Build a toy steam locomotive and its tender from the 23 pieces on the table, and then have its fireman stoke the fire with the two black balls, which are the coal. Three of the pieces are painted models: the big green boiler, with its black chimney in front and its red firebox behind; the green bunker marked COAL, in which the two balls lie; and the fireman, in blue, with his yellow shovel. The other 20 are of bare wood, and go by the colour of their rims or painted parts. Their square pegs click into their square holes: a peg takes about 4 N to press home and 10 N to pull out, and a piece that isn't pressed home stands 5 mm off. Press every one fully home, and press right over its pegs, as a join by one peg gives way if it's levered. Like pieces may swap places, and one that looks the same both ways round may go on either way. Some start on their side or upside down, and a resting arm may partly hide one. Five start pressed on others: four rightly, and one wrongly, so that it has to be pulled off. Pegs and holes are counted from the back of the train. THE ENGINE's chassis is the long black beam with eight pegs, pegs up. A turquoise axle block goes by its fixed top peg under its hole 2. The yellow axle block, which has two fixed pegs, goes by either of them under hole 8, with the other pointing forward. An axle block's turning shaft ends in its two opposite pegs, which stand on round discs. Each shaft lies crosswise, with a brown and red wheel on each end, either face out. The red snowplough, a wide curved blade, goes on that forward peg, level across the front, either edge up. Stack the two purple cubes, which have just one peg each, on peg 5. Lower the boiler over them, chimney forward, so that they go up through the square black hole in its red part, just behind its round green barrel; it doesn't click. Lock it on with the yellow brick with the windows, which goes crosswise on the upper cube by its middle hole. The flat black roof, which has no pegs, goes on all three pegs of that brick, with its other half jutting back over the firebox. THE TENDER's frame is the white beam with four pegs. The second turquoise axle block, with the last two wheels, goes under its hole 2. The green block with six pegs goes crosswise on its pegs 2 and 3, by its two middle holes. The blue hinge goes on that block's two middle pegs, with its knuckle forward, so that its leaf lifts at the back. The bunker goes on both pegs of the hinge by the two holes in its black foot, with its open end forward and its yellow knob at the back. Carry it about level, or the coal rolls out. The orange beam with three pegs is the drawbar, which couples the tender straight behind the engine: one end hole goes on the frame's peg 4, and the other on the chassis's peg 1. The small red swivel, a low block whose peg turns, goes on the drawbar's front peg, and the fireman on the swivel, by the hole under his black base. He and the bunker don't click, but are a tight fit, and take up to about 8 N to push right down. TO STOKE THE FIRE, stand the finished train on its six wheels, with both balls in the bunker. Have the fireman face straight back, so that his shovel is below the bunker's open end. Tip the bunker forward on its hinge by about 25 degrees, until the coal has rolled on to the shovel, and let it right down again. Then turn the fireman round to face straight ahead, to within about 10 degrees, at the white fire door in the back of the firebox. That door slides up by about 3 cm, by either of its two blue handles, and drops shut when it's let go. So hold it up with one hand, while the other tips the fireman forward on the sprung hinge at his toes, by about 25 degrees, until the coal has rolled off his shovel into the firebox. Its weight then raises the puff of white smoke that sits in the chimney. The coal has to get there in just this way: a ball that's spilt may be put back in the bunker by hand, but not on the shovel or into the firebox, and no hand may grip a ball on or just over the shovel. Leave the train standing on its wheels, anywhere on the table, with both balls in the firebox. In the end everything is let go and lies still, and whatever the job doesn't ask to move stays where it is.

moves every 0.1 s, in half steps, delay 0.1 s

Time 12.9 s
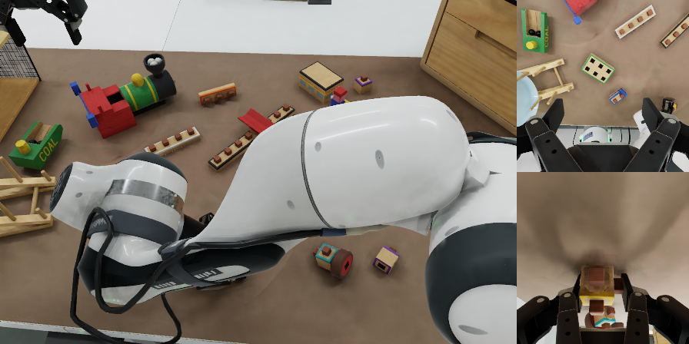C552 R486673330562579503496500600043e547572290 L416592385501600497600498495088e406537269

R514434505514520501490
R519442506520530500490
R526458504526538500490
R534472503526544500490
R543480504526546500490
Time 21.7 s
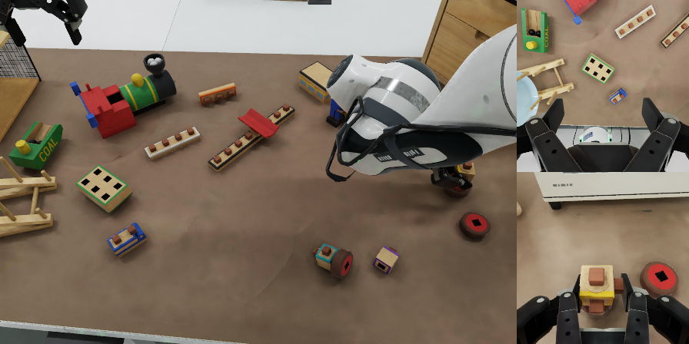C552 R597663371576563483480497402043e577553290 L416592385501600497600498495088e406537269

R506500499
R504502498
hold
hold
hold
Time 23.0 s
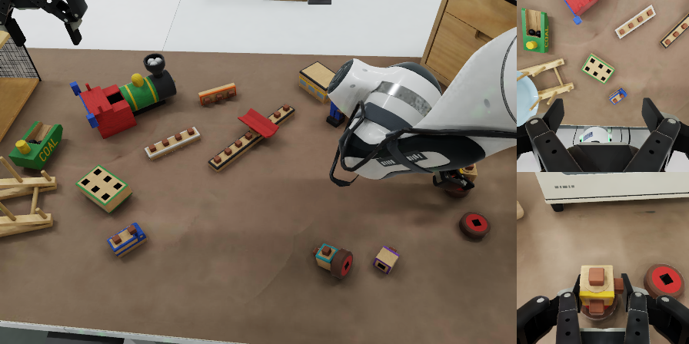C552 R599664371577562484481498402043e578553290 L416592385501600497600498495088e406537269

R500506502
R500506502
R498506502
R498506502
R498506502
R500504502
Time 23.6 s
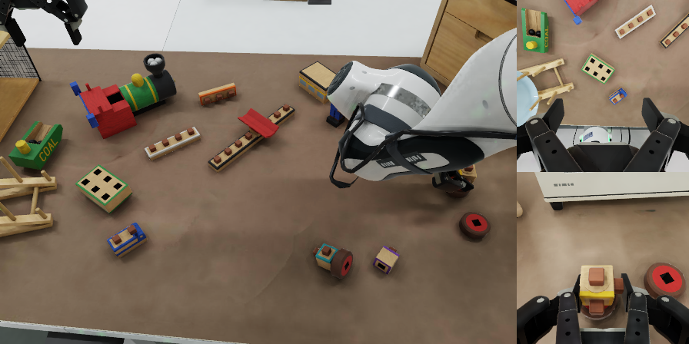C552 R598665371577562484481498402043e577554290 L416592385501600497600498495088e406537269

R500504502
R500504502
R500506502
R498508502
R498508502
R498506500
hold
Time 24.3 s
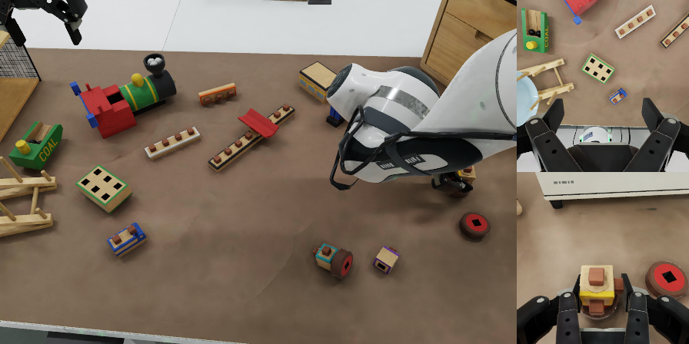C552 R599667371577562484481498402043e577554291 L416592385501600497600498495088e406537269

hold
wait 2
R496514502503500506490
R492528501503500508490
R494528499501502508490
R492538497501502510490
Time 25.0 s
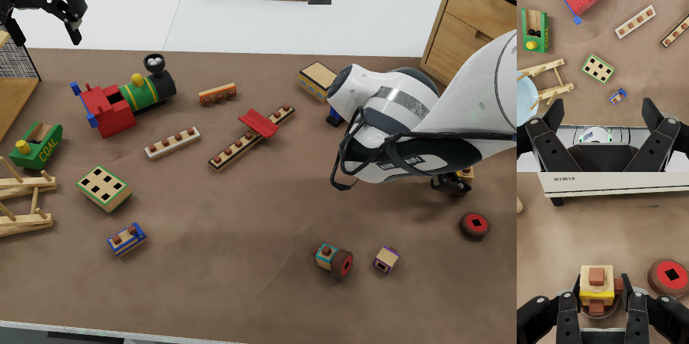C552 R598667372576563485482499402043e577554291 L416592385501600497600498495088e406537269

R489546495501502512490
R487550493501502512490
R487546491499502510490
R489546491499502510490
R489546491499502510490
R489546491499502510490
R493530491499502506490
R499516490498502500490
R499516490
R499516490
R499516490
R499516490
R499516490
R499516490
R499516490
R499516490
R499516490
R499516490
R499516490
R499516490
R499516490
R499508494
R500500500500500500490
R500500500500500500514
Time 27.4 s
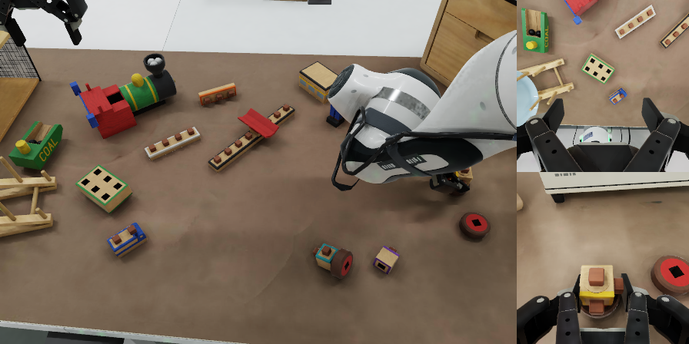C552 R598668372576564486482500402043e577554291 L416592385501600497600498495088e406537269

R500500500500500500514
R500500500500500500514
R500500500500500500509
R500496500
R500494500
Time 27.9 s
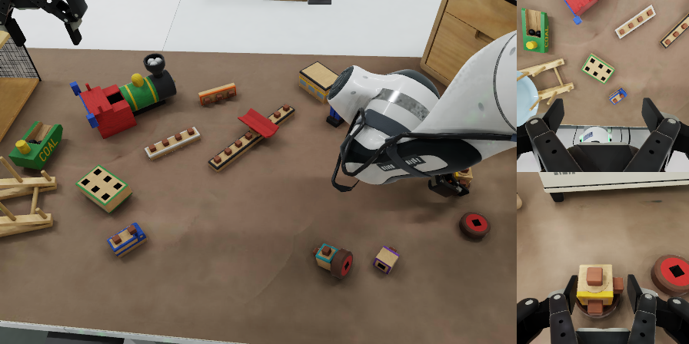C552 R598669372576564486482500402057e577555291 L416592385501600497600498495088e406537269

R500494500
R500494500
R500494500
R500494500
R500494500
R500494500
R498494500
R498496500
R498496500
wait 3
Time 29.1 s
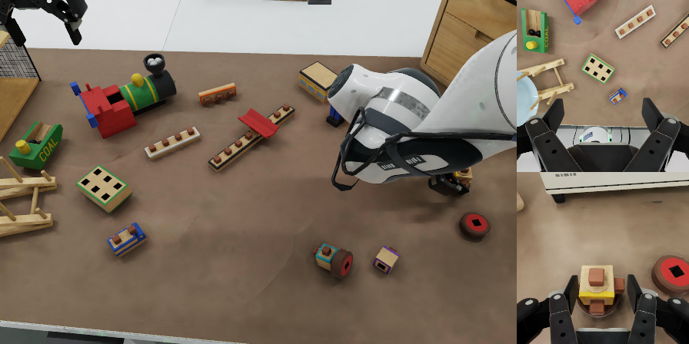C552 R598668373576564486482501402057e578554290 L416592385501600497600498495088e406537269

hold
R500468498
R500434498
R501410492498496502500
R501396486498492504500
R502418456497482508517
R505446423497472510517
R507474421497474506516
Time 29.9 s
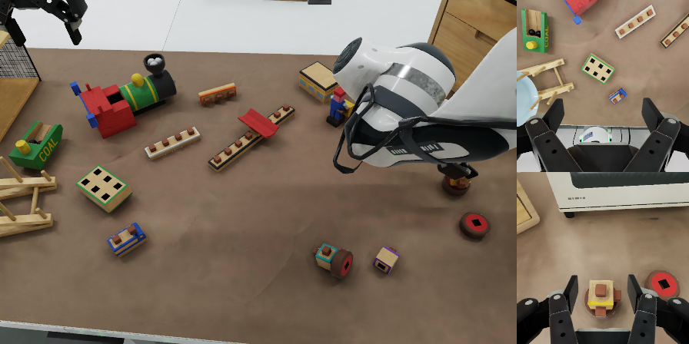C552 R597655372574566490486500401064e581549283 L416592385501600497600498495088e406537269

R508494411501470506500
R508506409501468506500
R508510413503468506500
R509518423503466506500
R508520437502468504500
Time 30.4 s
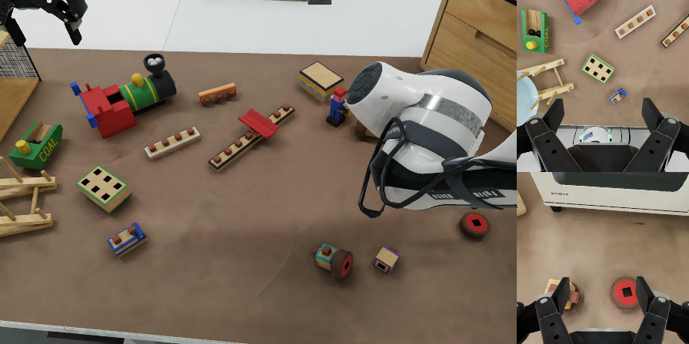C552 R597655358571570500501499400074e588541268 L416592385501600497600498495088e406537269

R510522451502472504500
R507520463502476502500
R506518479504482502500
R505516489504488500500
R504514498504492498500
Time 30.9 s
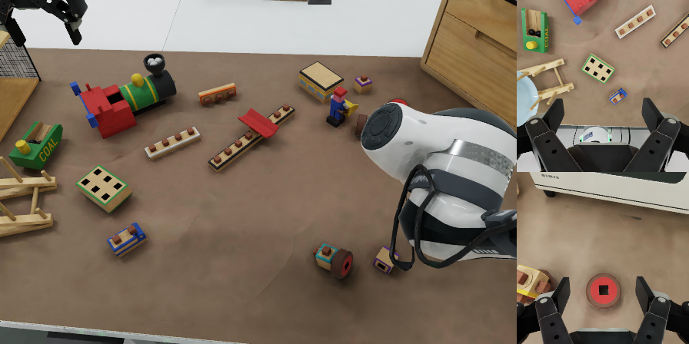C552 R598660350568572509514499401074e592538259 L416592385501600497600498495088e406537269

R504516504504494498500
R505516506504496498500
R505518508
R507516509
R507512509
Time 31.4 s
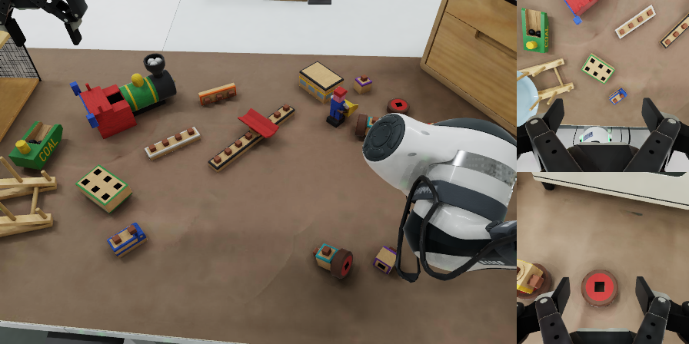C552 R598662348568573510516499401074e593538258 L416592385501600497600498495088e406537269

R507510511
R507506511
R507506511
R507506511
R507506509
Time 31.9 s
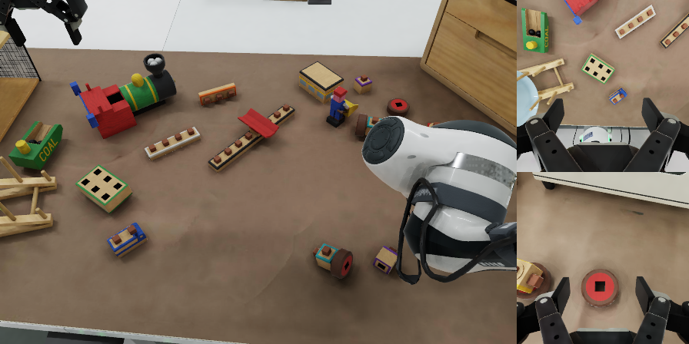C552 R598663349568573511517500401074e592538259 L416592385501600497600498495088e406537269

R505506506
R502502504
hold
R498496502
R498496502
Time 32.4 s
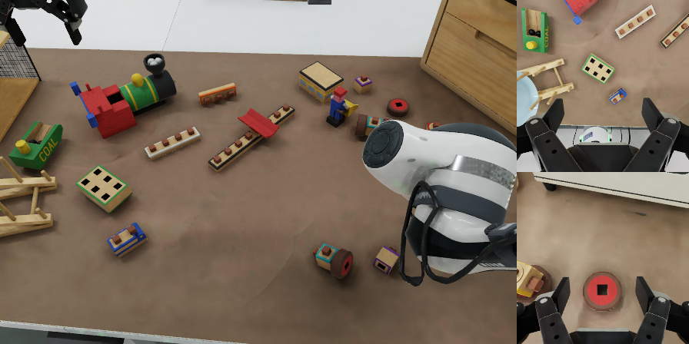C552 R599664349569572512517500401074e592538260 L416592385501600497600498495088e406537269

R498496502
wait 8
R502516498
R502528498
R502536498
R500542498
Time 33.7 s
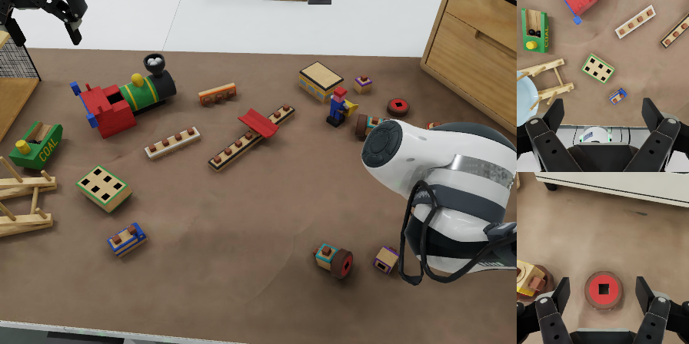C552 R599664350569572512517501401074e592538260 L416592385501600497600498495088e406537269

R500542498
R500538498
R500532500
R500528500
R500526500
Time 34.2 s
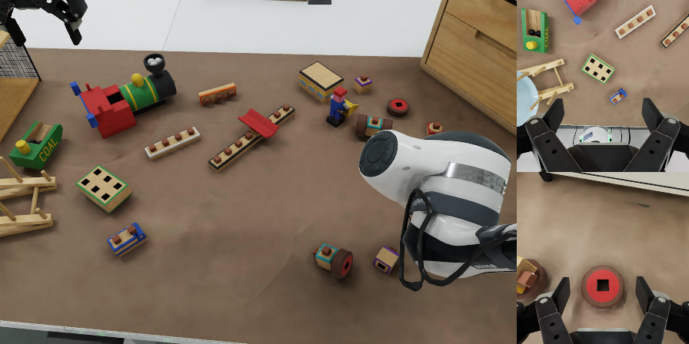C552 R599669350569572512517500401074e590539264 L416592385501600497600498495088e406537269

R500526500
R500526500
R500522500
R502518500
R502514500
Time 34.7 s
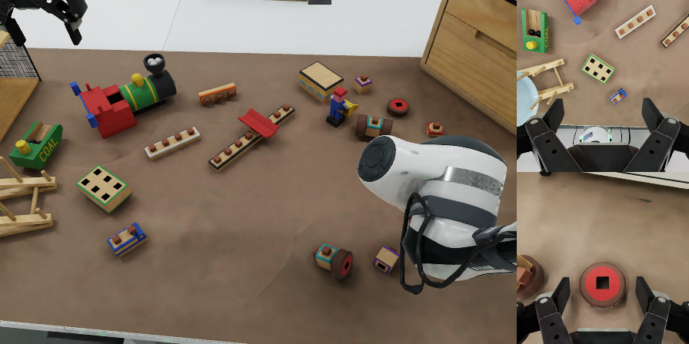C552 R598672350569572512517500401074e589540266 L416592385501600497600498495088e406537269

R500512502
R500510502500500500460
R500510500500500500460
R500510500500500500460
R500508502500500500460
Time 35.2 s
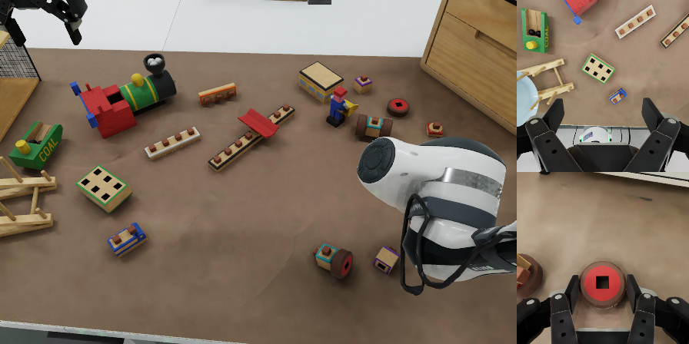C552 R599672350569571512517500401053e589540266 L416592385501600497600498495088e406537269

R500506500500500500460
R500506500500500500460
R500506500500500500460
R500506500
R500506500
R500506500
R500506500
R500506500
R500506500
R500506500
R500506500
R500506500
R500506500
R500506500
R500506500
R500506500
R500506500
R500506500
R500506500
R500506500
R500464500
R500422502500502502490
R498382522500514502490
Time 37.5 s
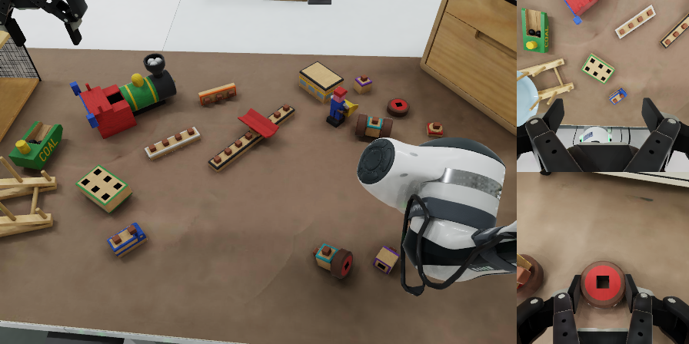C552 R599672350569571512517501401051e589540266 L416592385501600497600498495088e406537269

R497348536498524504490
R495360553496528504490
R492386563492530505490
R490418567490530505490
R490452547490522503490
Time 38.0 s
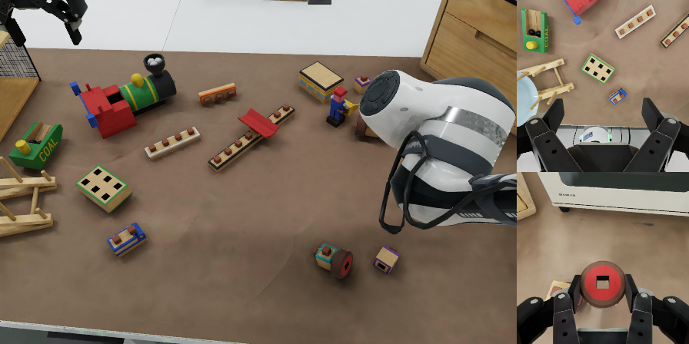C552 R599652360569572506504505400051e590539264 L416592385501600497600498495088e406537269

R486476549488524501490
R486490543488526501490
R484492544488528501490
R484492542490526501490
R482490528490522501490
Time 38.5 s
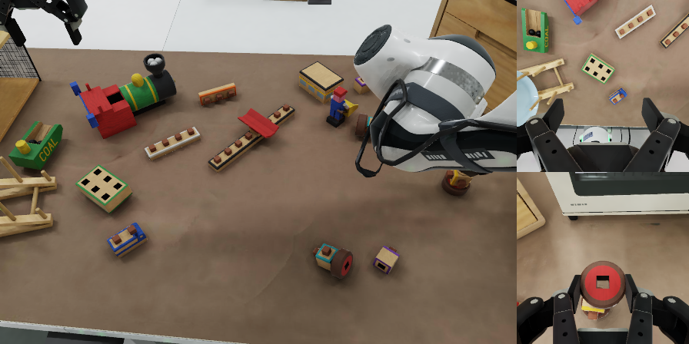C552 R599649371570572496491504401051e586543274 L416592385501600497600498495088e406537269

R481496512492516503490
R482500498492512503490
R483502490494510503490
R484500483494508503490
R484500483494508505490
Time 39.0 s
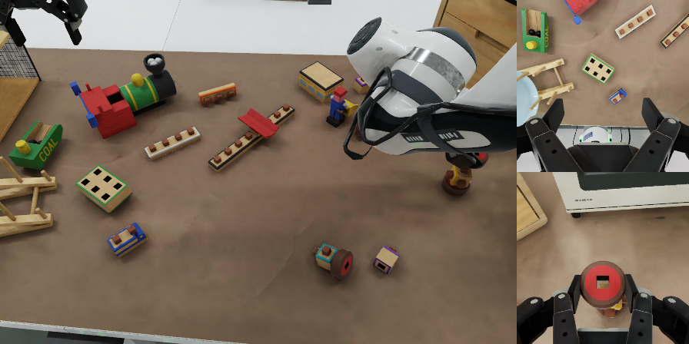C552 R599652376570571492485503401051e583547282 L416592385501600497600498495088e406537269

R484500483494508505490
R485500485494508505490
R485496487494506505490
R485492487494506505490
R483488488497506506490
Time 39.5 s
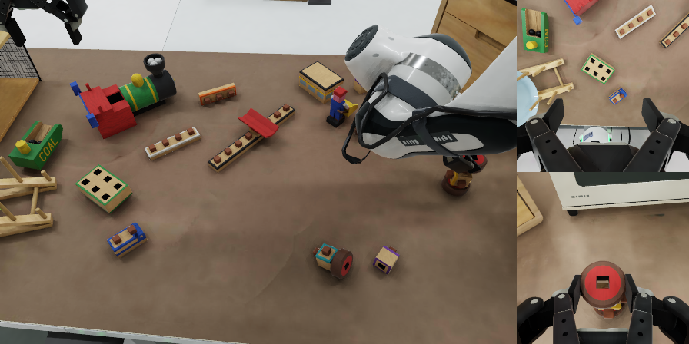C552 R599655376570570490484502401051e583548284 L416592385501600497600498495088e406537269

R483484488497506506490
R483482488497506506490
R485484487497504506490
R487482487496504504490
R493484487
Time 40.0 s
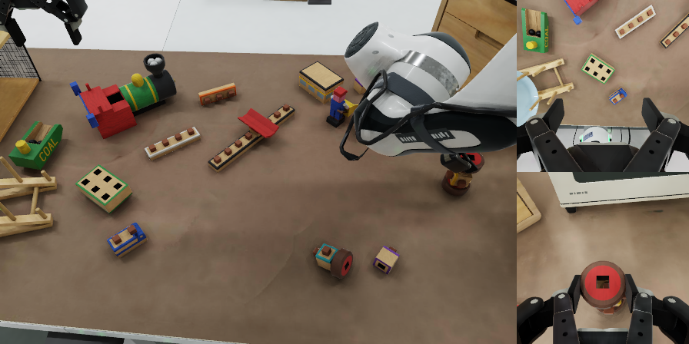C552 R598655376569572489482502402051e583548284 L416592385501600497600498495088e406537269

R495486488
R497490490
R497494492
R499498494
hold
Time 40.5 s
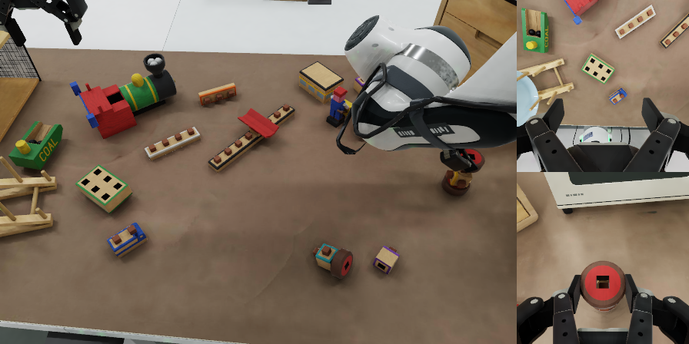C552 R597653374568572487481501402051e583548283 L416592385501600497600498495088e406537269

R502502496
R502504498
R502504498
R502502498
hold
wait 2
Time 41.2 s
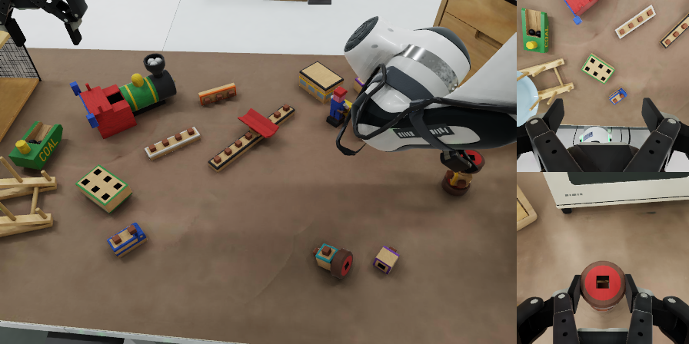C552 R597653374568572487481500402051e583548283 L416592385501600497600498495088e406537269

hold
R500506502
R500510502498500500490
R500512502
R500510504
R500510504
R499510506
R499512506
R499512506
R499512506
R499512506
R499512508
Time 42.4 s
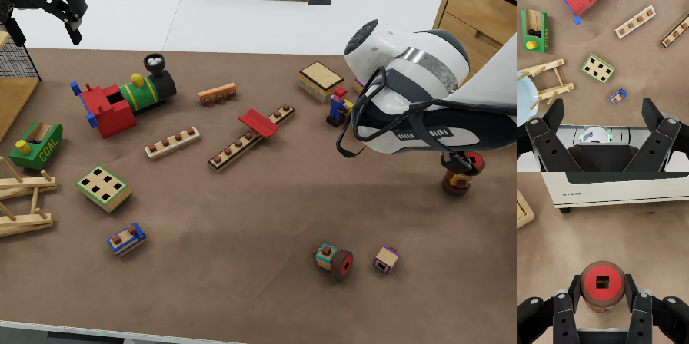C552 R597654373569571486481499402051e583548283 L416592385501600497600498495088e406537269

R499510508
R499510508
R499508508
R499508508
R501508508
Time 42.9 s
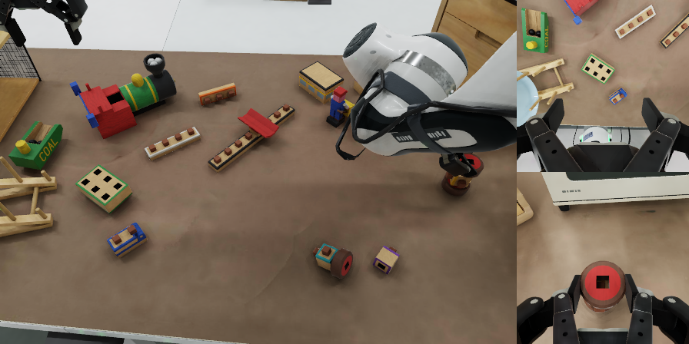C552 R597656373569571486482499402051e582549284 L416592385501600497600498495088e406537269

R501506508
R501506508
R501506508
R501506508
R499506508
R499506506
R499508506
R499508506
R498508504
R498508504
R498508502
R498508502
R498508500
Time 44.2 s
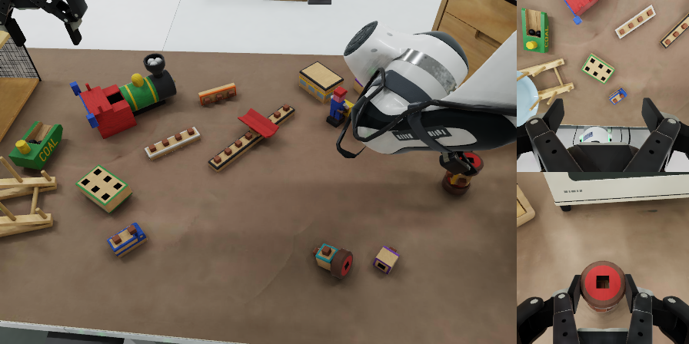C552 R597655374568572486481499402051e582549284 L416592385501600497600498495088e406537269

R498508500
R500502500
R500494500
R500494498
R500494498
R500496500
R500496502500504502490
R500496502
R500496502
R500496500
R498496498
R498496496
R497496494
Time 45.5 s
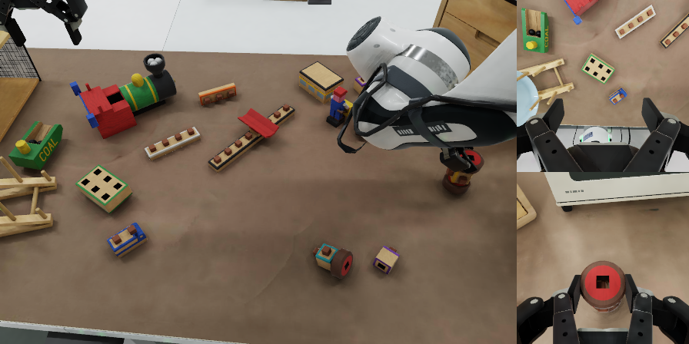C552 R597655375567572486480500402051e582549285 L416592385501600497600498495088e406537269

R497496494
R499496494
R499496494
R499496494
R499496494
R500496496
R500496496
R500496498
R500496498
R500496498
R502494502498500496490
R502494504497502492490
R503494506499502494490
R501494508
